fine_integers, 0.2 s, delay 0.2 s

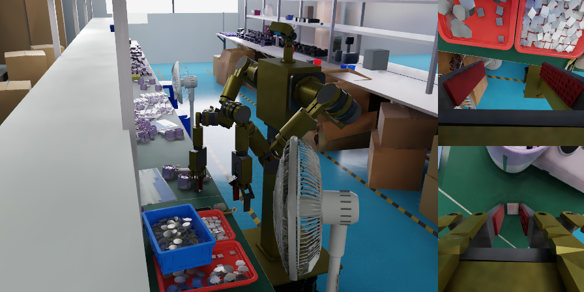R 424 -46 20, 1 1 -100, -77 -64 -1, 27. L 409 442 168, 0 2 -100, 2 -100 -2, 83. Camera 949 1676 891, -32 -88 -34, -94 34 0
42357,-4576,2033,-28338,13313,-120,2656,40945,44193,16763,-31211,-288,51,8300

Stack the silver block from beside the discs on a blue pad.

42248,-4645,1601,-28399,13358,-83,2616,41139,44292,16936,-31211,-288,52,8300
